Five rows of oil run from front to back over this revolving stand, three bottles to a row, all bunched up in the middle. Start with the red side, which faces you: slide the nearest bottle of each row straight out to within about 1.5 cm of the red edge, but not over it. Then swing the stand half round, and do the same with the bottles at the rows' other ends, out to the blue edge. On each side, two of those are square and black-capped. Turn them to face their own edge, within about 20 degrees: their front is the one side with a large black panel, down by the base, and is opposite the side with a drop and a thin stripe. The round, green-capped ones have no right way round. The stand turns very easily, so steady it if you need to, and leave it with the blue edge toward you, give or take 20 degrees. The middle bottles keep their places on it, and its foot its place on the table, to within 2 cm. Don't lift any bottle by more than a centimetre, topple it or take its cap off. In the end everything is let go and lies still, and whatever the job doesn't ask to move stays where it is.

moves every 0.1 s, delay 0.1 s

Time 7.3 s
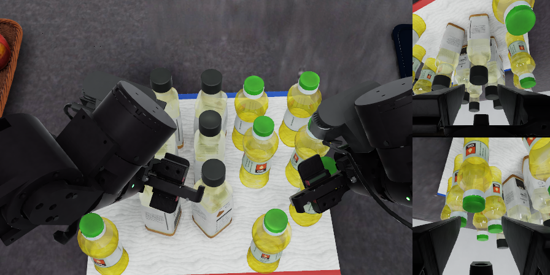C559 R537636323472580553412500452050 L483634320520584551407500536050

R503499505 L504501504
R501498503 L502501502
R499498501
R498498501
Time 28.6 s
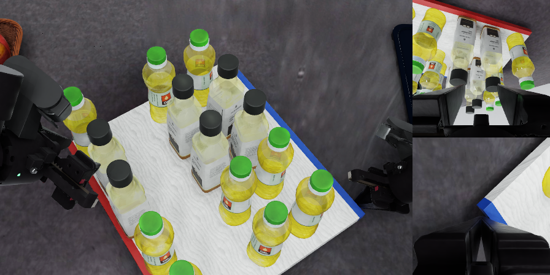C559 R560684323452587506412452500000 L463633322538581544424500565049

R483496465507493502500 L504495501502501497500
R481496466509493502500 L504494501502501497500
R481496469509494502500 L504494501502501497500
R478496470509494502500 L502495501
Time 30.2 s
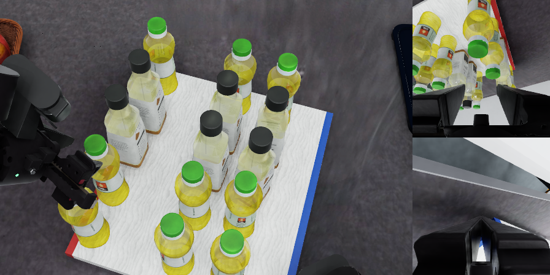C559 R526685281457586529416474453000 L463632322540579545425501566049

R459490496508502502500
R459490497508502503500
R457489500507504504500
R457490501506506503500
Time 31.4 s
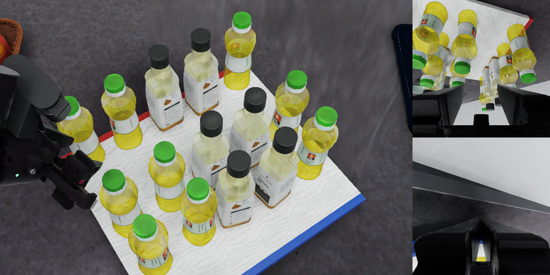C559 R485686280466584542411486456000 L463632322540579545425501566049

R464491520506506500500
R466491520506506500500
R468492523506506500500
R468493526506506499500
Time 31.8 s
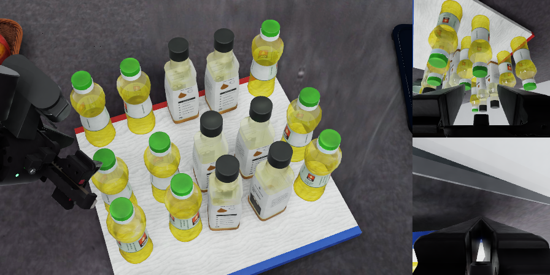C559 R473686284470584546409490459000 L463632322540579545425501566049

R476493523505506500500
R481492523505505500500
R482493523505505499500
R484494522505504499500
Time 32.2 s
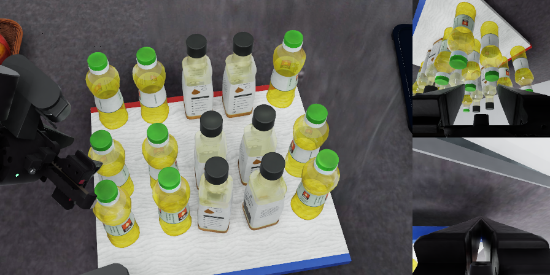C559 R464686290473583548408492462000 L463632322540579545425501566049

R488494520505504499500
R496486509504503499500
R501478500504503500500
R511470500504498500514
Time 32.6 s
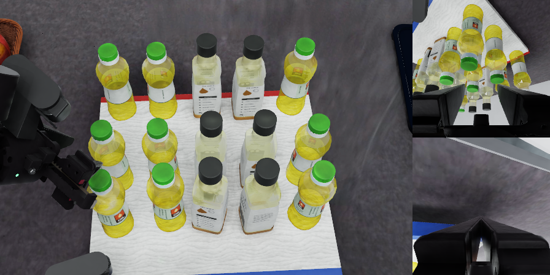C559 R461684292475583550407494463000 L463632322540579545425501566049

R517466501504492501507
R523466504503489500507
R524468503502488500500
R523469502501489501500
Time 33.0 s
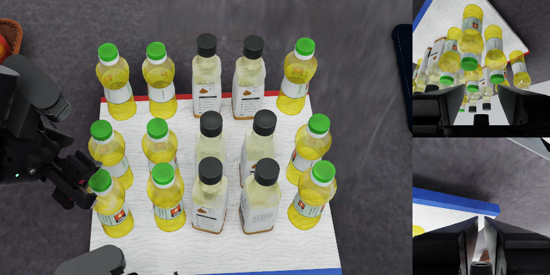C559 R470671293468581549413495451010 L463632322540579545425501566049

R523469502501489501506
R524469502501488501505
R525470502502489500500
R526471502502489500506
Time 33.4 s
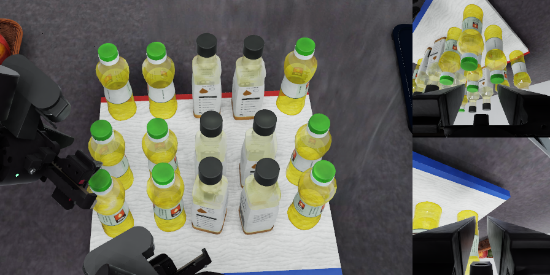C559 R478661293462581545420495441014 L463632322540579545425501566049

R527472503501488499506
R527472503501488499500
R528473504501489500506
R530474504501488500506
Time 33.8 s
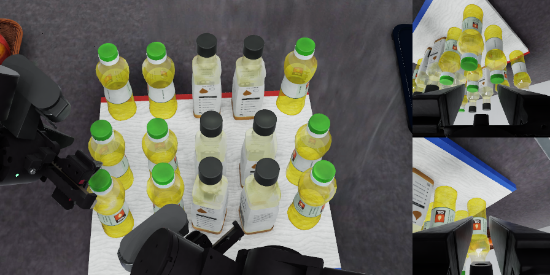C559 R490651295456581539430496429024 L463632322540579545425501566049

R529475503501488500500
R530476505502488500505 L506500500
R531478506502488499505 L513501501
R530479506501488500500 L515501501
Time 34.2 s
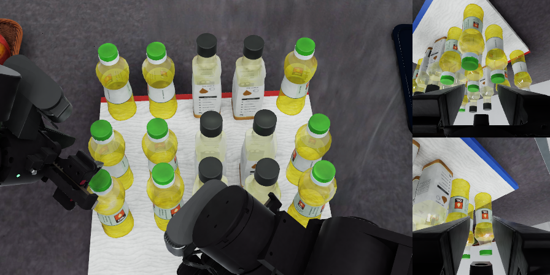C559 R501643298451581533441497420030 L466632322541580545426500567049

R530480508501487500506 L519500503
R531479510502487501506 L523499503
R530480510502487501500 L525499503500499501500
R530483511502487500506 L524499503
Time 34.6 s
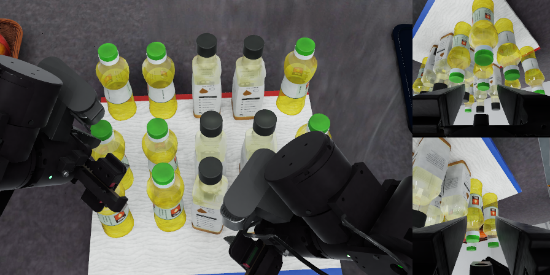C559 R512637302448581528450498413036 L474632322541580544426500568049

R530486514502486500505 L525499504
R529488515502487501500 L524500503
R527490516502486501506 L521500503
R524492516501487501506 L517500503
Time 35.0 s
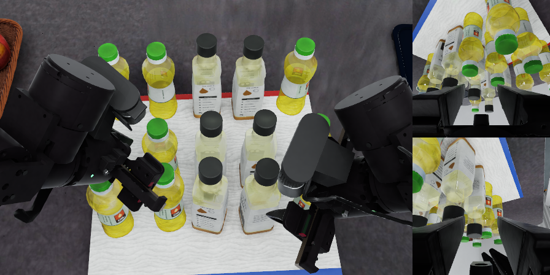C559 R525634311445581520464499407044 L484633322541580544427500568049

R520493514501488501500 L514499504500499500500
R516493510501490502500 L511499503
R512494508502491502505 L506499503
R508495506501492502505 L502500502
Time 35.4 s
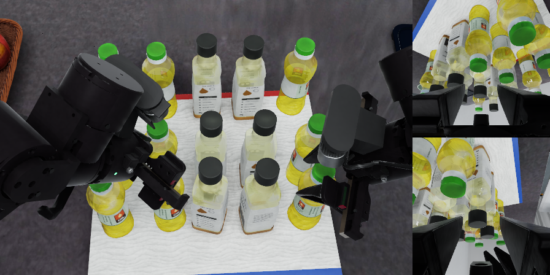C559 R531634316443581516473500404048 L488633322541580543427501568049

R506495505501494502500 L500500502
R504494503501495502500 L500500502
R503494503501496502500
R503495503500496502500
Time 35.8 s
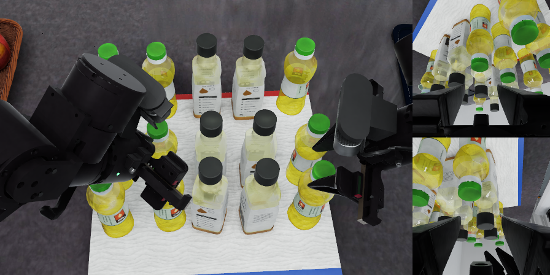C559 R534633319442581513479500402050 L487633322541580543427500568049

R504495503500496501500
R504495502500496501500
R501495500501497502500
R499495498
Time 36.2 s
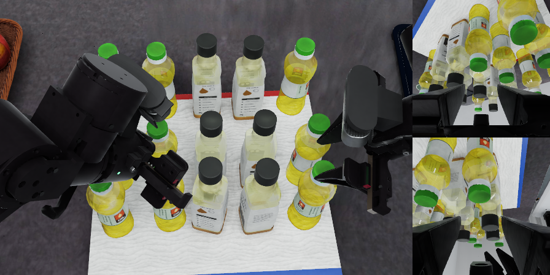C559 R536634321442581511483501401050 L487633323540580544426500567049

R498495497
R498495497
R498495497
R498495497
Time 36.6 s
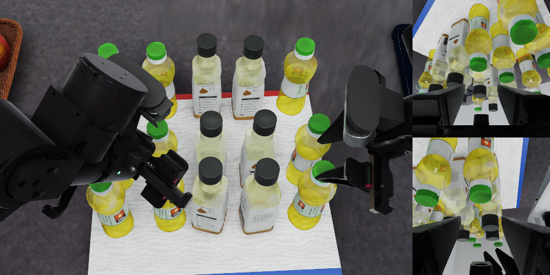C559 R535633321442580511484501401050 L487633323540580544426500567049

R499496498
R499498499
hold
hold
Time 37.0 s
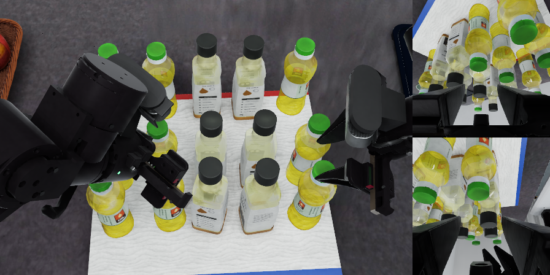C559 R535632320440580510484501401050 L487633323540580544426500567049

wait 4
R502511502499505500500 L502511497500508500500
R503523504499509500500 L503522495500516500500
R503529504500507500500 L502529494499513500500
R502527506502503499500 L502526497500507500500
R502519505 L502516499
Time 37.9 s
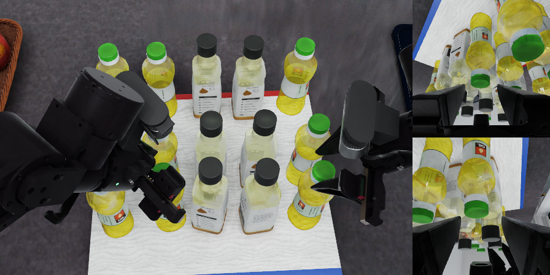C559 R535641320441579513477499403050 L488642322544581538434501575049

R502512504 L501509500
R501506503501501499466 L501504500501501499467
R501504502501501499466 L500503499500501499467
R502500502501501499479 L500498498500501500479
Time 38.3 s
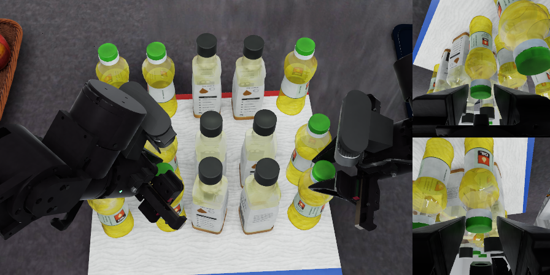C559 R535644321441579514477500403027 L488645322545581539435500576027

R502497501500500499490 L499495498500501500491
R502498496500500499490 L499496493500501500491
R501498491501500499490 L500496488500501499491
R499498481 L501496477
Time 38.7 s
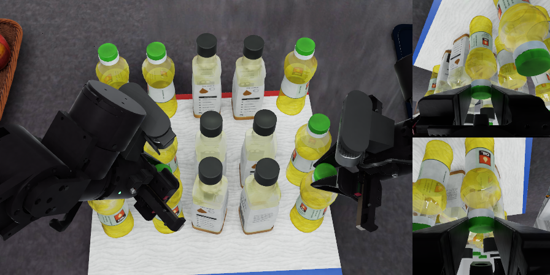C559 R536643318442580514476500403027 L488644319545581538436500577027

R498499473 L501497468
R498499472 L501498467
R499499475 L501498471
R499500484 L500498482
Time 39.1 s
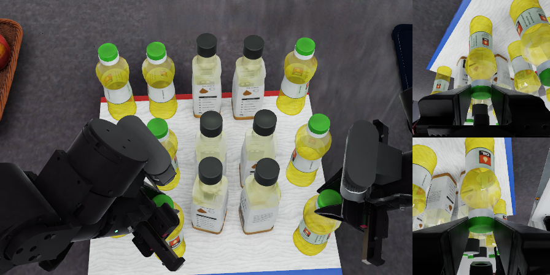C559 R536643309442580514476500403027 L489644308546581537437500578027

R499500491 L499497491
R499502498 L499500498
R499504501 L499503500
R499504503 L500502500
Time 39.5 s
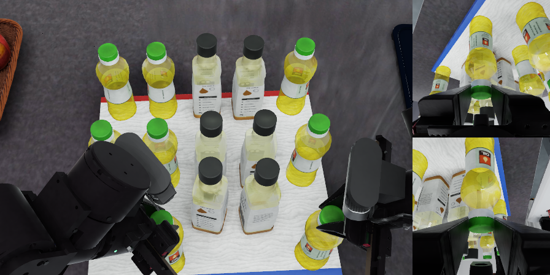C559 R536644306442580514476500403027 L489644306546581537436500577027

R499504503 L500502500
R500503502501500500524 L499502499500500500525
R500501502501500500524 L499502499500500500525
R500485502501500500517 L499485499500500500517
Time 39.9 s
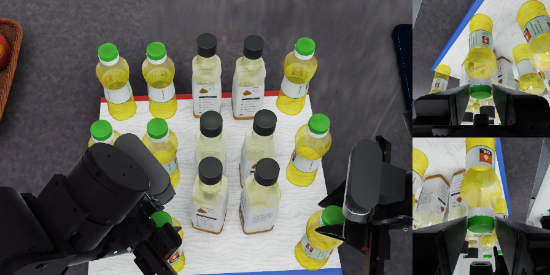C559 R536644306441580514476500403048 L489645306546580538436500577048

R500469501 L499469499
R494474506501506501500 L492474504500503500500
R488490509499512501500 L483493508499506502500
R481498518499518501500 L473503512498509503500
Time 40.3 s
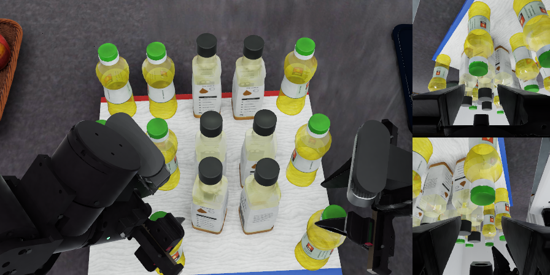C559 R533636307441579518471500404050 L486637308547580538437500577050

R477497525501520502500 L472500514500511501500
R484498520502515502500 L481498508500509500500
R487496518502514502500 L485498506500509500500
R487497517502513501500 L485498506500508500500
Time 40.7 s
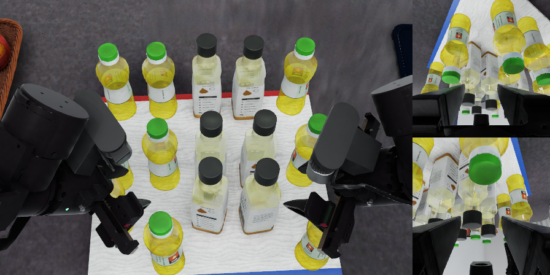C559 R526635313443577528454499411050 L478636313550580533444500583050

R486497517502512501500 L484499507500507501500
R489496516503511501500 L488500504499507500500
R491496514503509501500 L490500503499506500500
R493496512502508500500 L492500502499506500500
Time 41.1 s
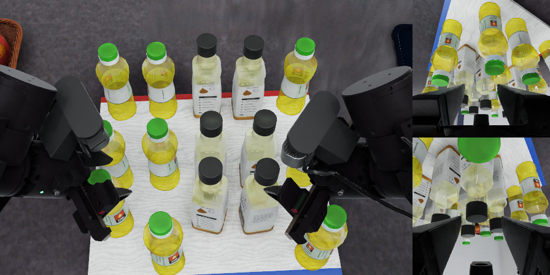C559 R521635317446577535444499417050 L472636317551581531448500586050

R494497511502507500500 L494499501499505500500
R495497510503507500500 L495500501499505499500
R495497510503507501500 L495500500499504499500
R495497510503507501500 L495500500499504499500
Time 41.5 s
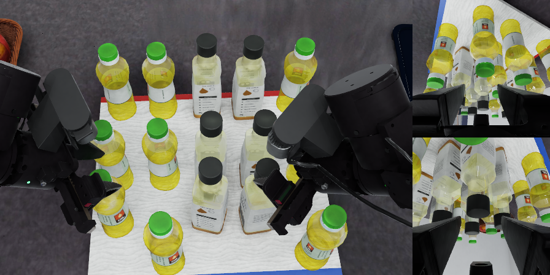C559 R519634319449576539438499421050 L470636319552581529451500587050

R496497509502506500500 L496499500499504499500
R498497507502504500500 L498499498499503499500
R500498506502502500500 L500500497
R500498505 L501500496
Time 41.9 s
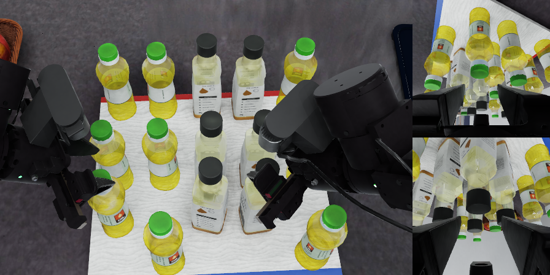C559 R518634320450576541435498424050 L469636320552580528453500588050

R500498505 L501500496
R500498505 L501499497
R500499504 L501499497
R500499502 L501500497
R500500501
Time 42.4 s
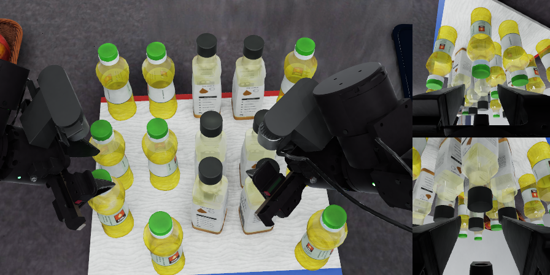C559 R518633321450575542435499424050 L469636319553580527454501589050

hold
hold
R501514500500506500500 L500514500500492500500
R501528501500512500500 L499528501500484500500
R501525501500510500500 L498524504500486500500
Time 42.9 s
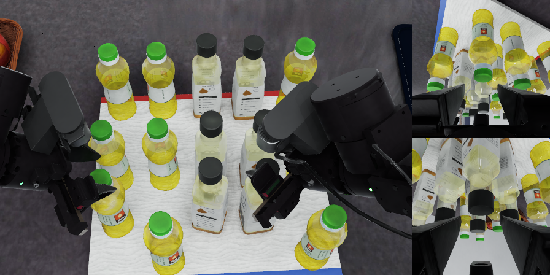C559 R518639321453576545430500428050 L469642318551581529449501586050

R501513502501505501500 L499511507501492500500
R500502502501502501466 L500502506502497500467
R500501501500501500466 L499502503501498500467
R500498500500500500479 L499499502501499500478
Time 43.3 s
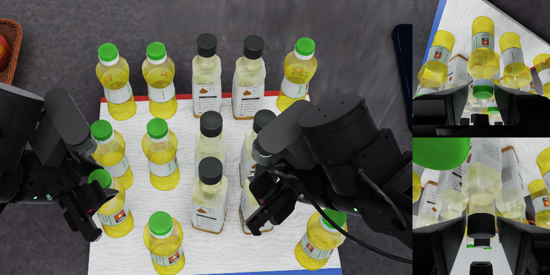C559 R518642322455575548427500431030 L469644319549581533443501582027

R500495500500500500488 L499495502501499500490
R498495495500494500488 L500496497500499500490
R496495491501487500488 L501496492500499500490
R496496485501481501490 L502496482
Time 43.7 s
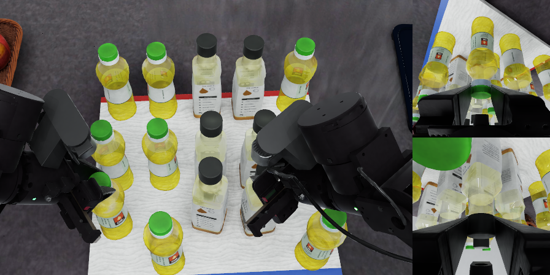C559 R518642320454576545431501427030 L468644317549581532444501583027

R497496481501478501490 L503497474
R497496480501477501490 L503498473
R497496480501477502490 L502498478
R497496480501477502490 L501498487502498499490
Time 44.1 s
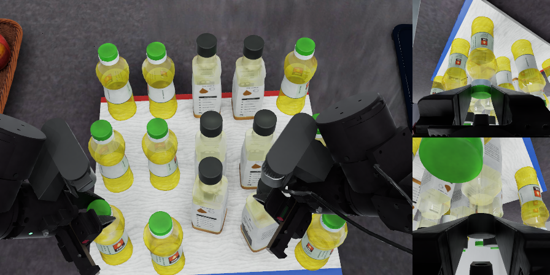C559 R518642313443577529455500411030 L469644305549581531444501583027

R497496479501476502490 L501497494502498499490
R498496479501476502490 L501500500
R498496477500476502490 L501502503
R498496480500476502490 L501502504
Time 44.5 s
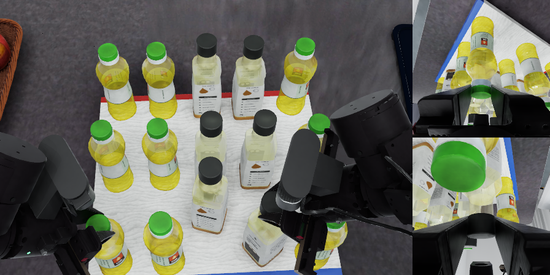C559 R519642307438577516477501403030 L470644304549581532444501583027

R497496484500476502490 L500502503
R497496488500476502490 L500502503501499500524
R498496491499476502490 L500502502500499501524
R498496492499480503490 L500494502500499501517
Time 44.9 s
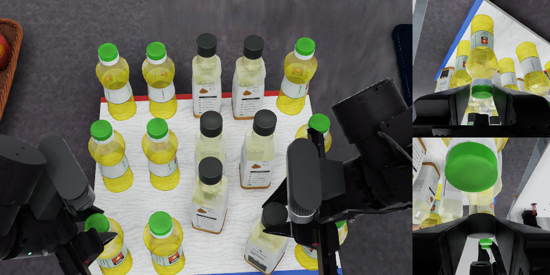C559 R519642305437577499503501400030 L470645304549580533444501583048

R498496492499485503490 L499487502
R498496492499489503490 L499484502
R498496493498492503490 L499488501
R498496493497493503490 L499491501
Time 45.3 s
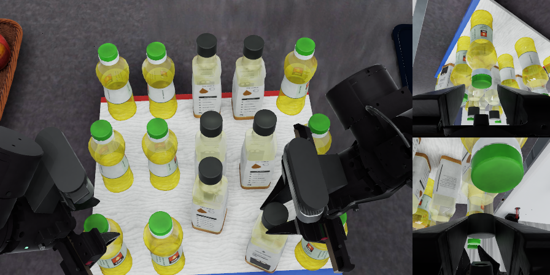C559 R519642304437577491517503402030 L470640305549580533444501583049

R498496493497494503490 L499492501
R498496493497495503490 L498492501
R498496493497495503490 L499494501
R498496492497489502490 L499496501
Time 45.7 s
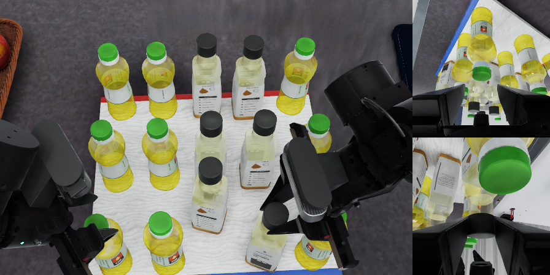C559 R519642304438577488522503403030 L470637305549580533444501583049

R499496492497482502490 L499499501
R499496491497478502490
R500496491497478503490
R499496492497480503490
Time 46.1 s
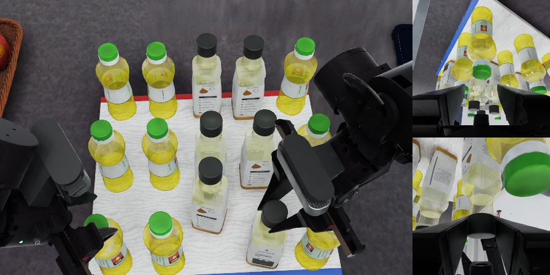C559 R519642305443578474544503410030 L470637305549581533444500583049

R499496493496482502490
R499496493496488502490
R499496492497494502490
R499496492497498502490
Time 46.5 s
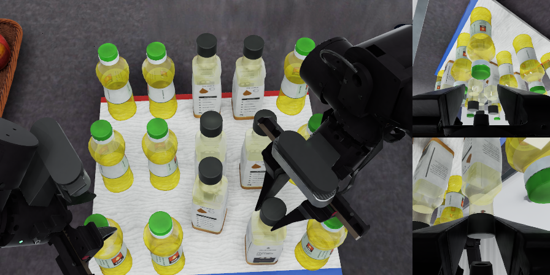C559 R519642305447577466557503418030 L470637305549581534443500582049

R499496493496500501490
R499496493496500501490
R499496493496500501490
R499496494497500502490
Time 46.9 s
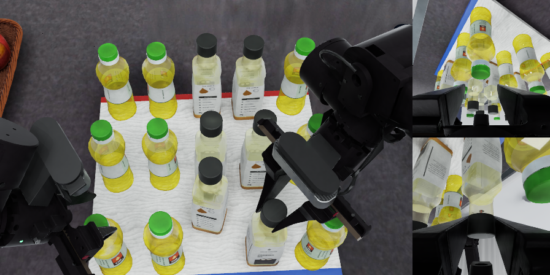C559 R519642304447577464557501418030 L470637305549581534443500582049

R498497497498500502490
R498497498
R499498499
hold
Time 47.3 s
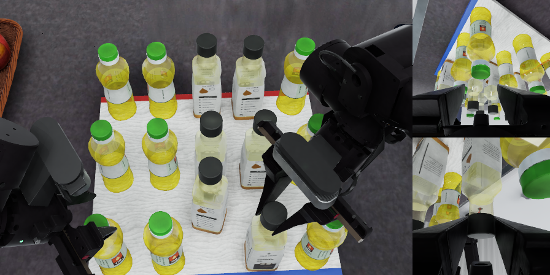C559 R519641303446576463557501418030 L470637305549581534443500582049

hold
hold
hold
R501502499 L504498503499493500500
R502505499 L508495505499486501500
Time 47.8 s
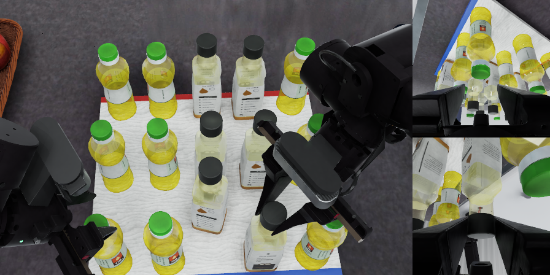C559 R519641303446576463557501418030 L470637305548581534442500581049

R501505499 L513493509498480502500
R500503501 L515493512498477502500
R500501501501500500522 L516495513497476502500
R501501501500500500522 L516496512496475502500
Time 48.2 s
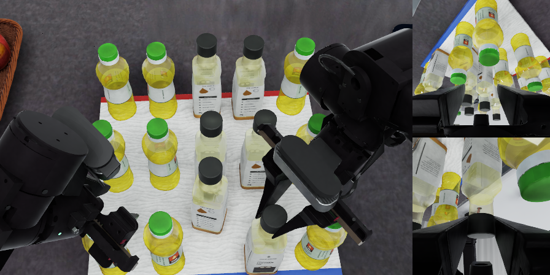C559 R518641302445575462558501418041 L478634309534584543422500562049

R501487502501504499516 L515497512496475501500
R503474502501507498500 L515499511497476501500
R503478501500507498500 L508500508498484501500
R513490498499511497500 L509500508498483502500
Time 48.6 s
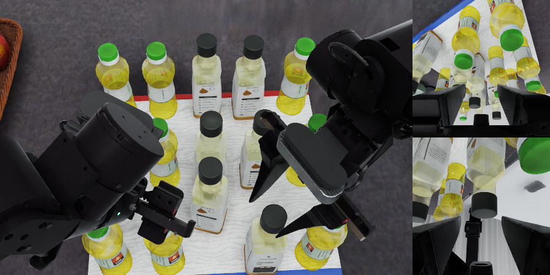C559 R518633303442574467553504415050 L484633311524585546410501543049

R521498498499516497500 L512499510497480502500
R531497498500520497500 L515502511496478502500
R536497497500521497500 L513503511496477502500
R527500499500515497500 L507502507498484502500
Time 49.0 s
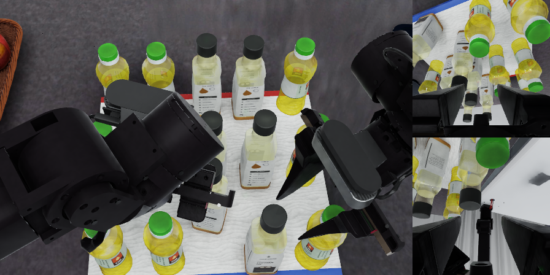C559 R528630301436574479533502406050 L491632315511588547402501521049

R527501498500514498500 L507503507498484502500
R532503497499517498500 L509502509498482502500
R527501497500514498500 L507504507498485502500
R523502496500512498500 L504504505498486502500
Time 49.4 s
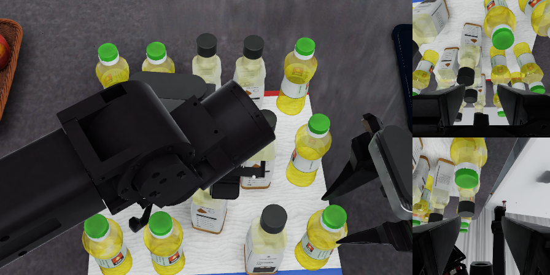C559 R539629299433574493514502401050 L496633318502589545400502501049

R524504497499512498500 L505502506498487502500
R524503497499512498500 L506504506498488503500
R520503497499509498500 L503505504498489503500
R516503498500507498500 L501504504499491503500
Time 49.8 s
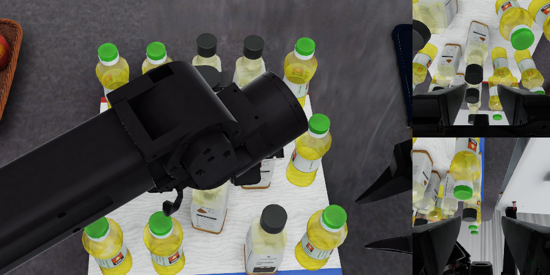C559 R545629298433574501501502400050 L499633320497590543401502488049

R513503498500507498500 L499503504499492503500
R511504498500506498500 L499504503500493503500
R511504499499505498500 L499504503500494503500
R510504499499505498500 L499504503500494503500
